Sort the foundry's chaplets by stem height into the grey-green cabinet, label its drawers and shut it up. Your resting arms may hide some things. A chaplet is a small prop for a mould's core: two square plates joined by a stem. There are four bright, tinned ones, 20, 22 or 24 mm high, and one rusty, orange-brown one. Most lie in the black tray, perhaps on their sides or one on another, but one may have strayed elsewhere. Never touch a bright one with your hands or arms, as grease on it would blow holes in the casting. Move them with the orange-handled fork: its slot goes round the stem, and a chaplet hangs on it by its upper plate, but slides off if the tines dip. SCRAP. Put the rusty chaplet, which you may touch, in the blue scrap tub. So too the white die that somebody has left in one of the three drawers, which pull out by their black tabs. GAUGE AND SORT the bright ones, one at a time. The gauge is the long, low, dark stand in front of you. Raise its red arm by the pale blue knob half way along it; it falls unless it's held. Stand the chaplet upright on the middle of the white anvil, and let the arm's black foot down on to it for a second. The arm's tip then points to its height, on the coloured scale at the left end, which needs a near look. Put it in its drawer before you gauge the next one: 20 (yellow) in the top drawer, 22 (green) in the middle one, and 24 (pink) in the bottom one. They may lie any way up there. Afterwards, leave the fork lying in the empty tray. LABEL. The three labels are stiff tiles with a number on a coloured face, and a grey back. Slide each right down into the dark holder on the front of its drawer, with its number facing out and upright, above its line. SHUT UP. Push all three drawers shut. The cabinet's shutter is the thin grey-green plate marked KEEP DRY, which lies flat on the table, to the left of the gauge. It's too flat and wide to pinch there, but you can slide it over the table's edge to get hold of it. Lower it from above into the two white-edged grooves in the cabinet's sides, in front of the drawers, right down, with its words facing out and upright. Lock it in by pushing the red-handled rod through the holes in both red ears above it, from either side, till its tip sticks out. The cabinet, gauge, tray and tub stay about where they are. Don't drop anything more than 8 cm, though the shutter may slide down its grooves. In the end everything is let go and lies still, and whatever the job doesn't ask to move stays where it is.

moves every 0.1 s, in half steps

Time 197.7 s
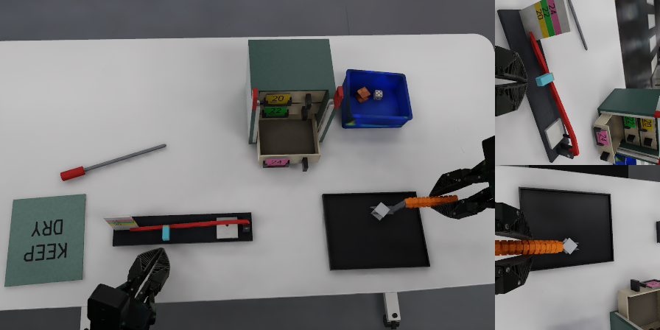C568 R592696311449586501501499600018e629596237 L469707290527550582595501468000e384629208

R524528495499502526490
R519504494498502520490
R518484496498502514490
R510480501499502510490
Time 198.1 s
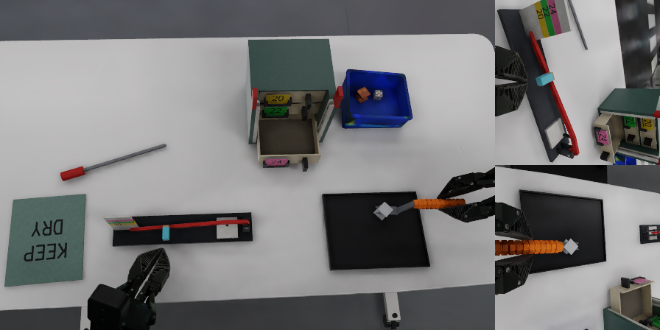C568 R595695310437578501502500600018e627600239 L469707290527550582595501468000e384629208

R508484503
R502484500
R502480502500500502490e505502487
R502482502e505504489
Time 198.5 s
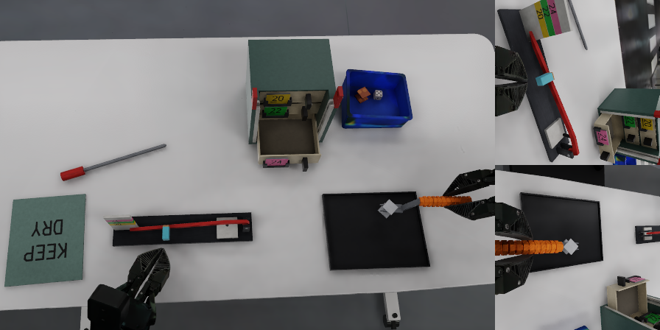C568 R596692310436577500501500600018e627600238 L469707290527550582595501468000e384629208

R502484502500502504490
R504486500
R504486498
R502488500
